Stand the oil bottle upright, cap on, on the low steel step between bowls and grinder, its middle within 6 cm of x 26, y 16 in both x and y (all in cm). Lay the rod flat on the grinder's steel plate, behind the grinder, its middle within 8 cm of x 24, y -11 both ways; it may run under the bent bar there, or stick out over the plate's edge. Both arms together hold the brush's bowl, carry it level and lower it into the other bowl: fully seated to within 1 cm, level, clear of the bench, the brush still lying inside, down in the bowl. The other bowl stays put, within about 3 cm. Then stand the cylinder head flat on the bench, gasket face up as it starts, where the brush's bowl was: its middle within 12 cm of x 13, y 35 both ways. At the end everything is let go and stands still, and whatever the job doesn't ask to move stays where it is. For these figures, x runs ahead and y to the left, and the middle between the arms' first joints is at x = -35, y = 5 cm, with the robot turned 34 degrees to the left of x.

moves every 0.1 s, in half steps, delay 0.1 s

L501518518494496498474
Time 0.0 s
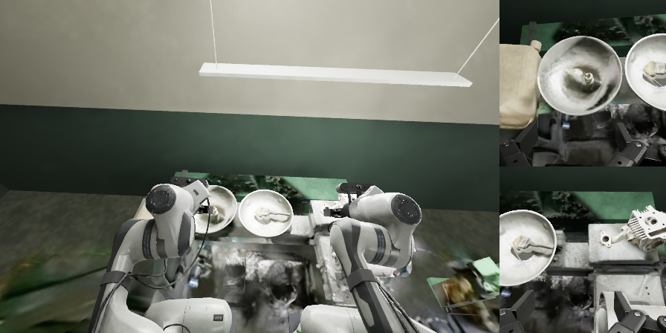C546 R589675351502587549600500497088e566629201 L448676356501588547600503492088e456629207

L505536536488492497474
L509560565480486496477
L512568579475482494488
L511578585473482494500
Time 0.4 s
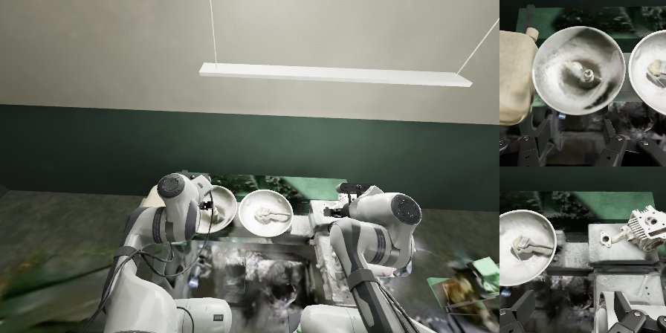C546 R589675351502587549600500497088e566629201 L449686364501593537600500499063e456618221

L511578587473480494500
L511578585474480496500
L511576587472480496500
L510582581474480498500
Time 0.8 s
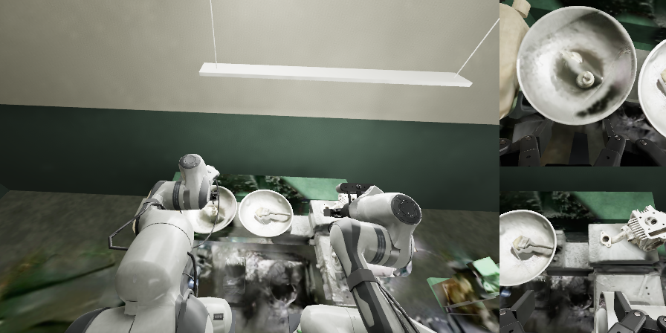C546 R589675351502587549600500497088e566629201 L452704382500599517599497515062e457604256

L510586575474482498500
L508598556482486501500
L503604542488490501500
L501562518
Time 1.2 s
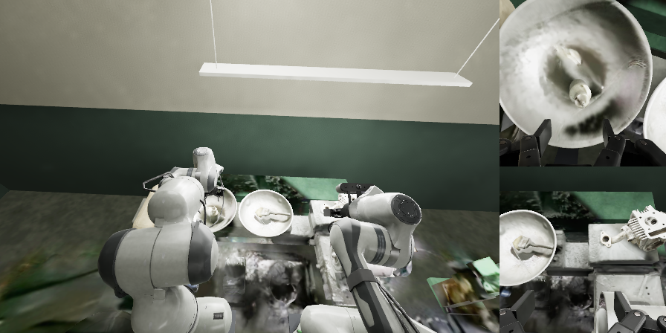C546 R589675351502587549600500497088e566629201 L454725395500600501596500527062e455605286

L498512506
L498482498
L500494494
L500506498
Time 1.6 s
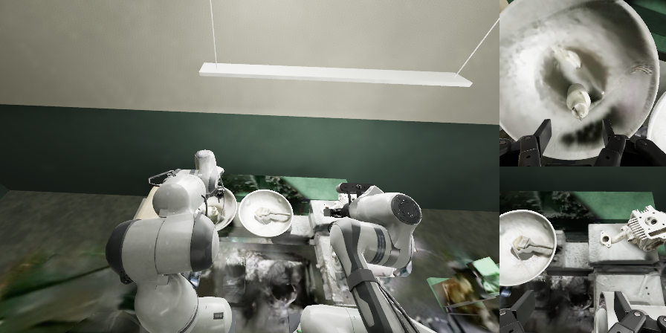C546 R589675351502587549600500497088e566629201 L453729397500600500596500528062e455606292

hold
hold
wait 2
L502520498
L504542498
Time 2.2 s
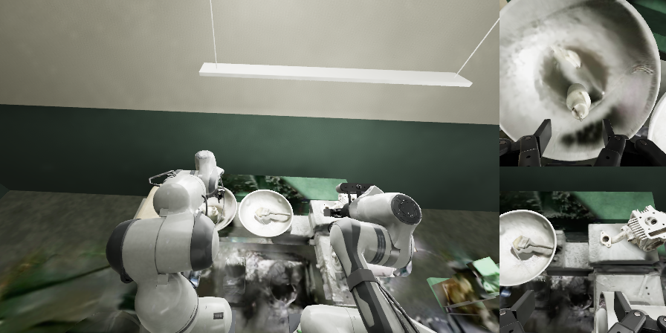C546 R589675351502587549600500497088e566629201 L454730397500600500596500528062e455607293

L504558500
L502556502
L500540502
L500532502
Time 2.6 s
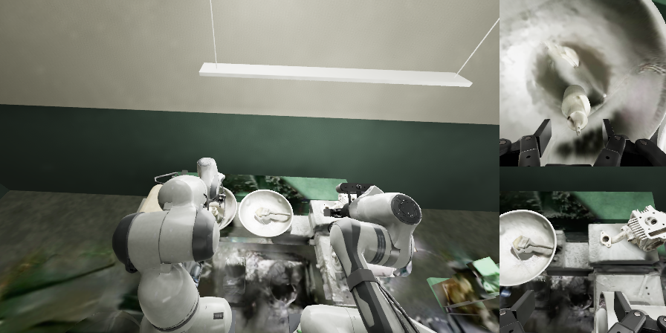C546 R589675351502587549600500497088e566629201 L454740396500600500596500528062e455608297

L500518502
L500506502
hold
hold
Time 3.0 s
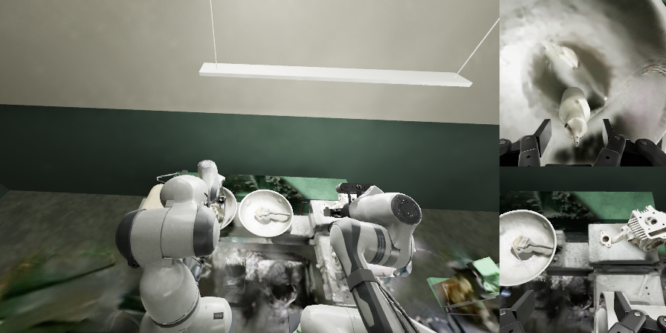C546 R589675351502587549600500497088e566629201 L454743397500600500596500528062e454609300

hold
hold
L500500498500500500460
L500502498500500500460
L500502498500500500460
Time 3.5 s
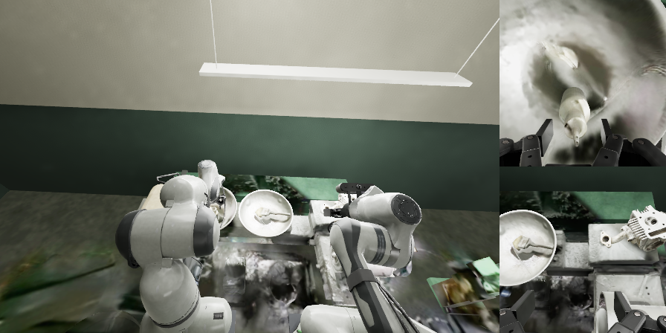C546 R589675351502587549600500497088e566629201 L454743397500600500596500528053e454609300

L500500500500500500460
L500500502500500500463
L500500502500500500473
L510474501500496500474
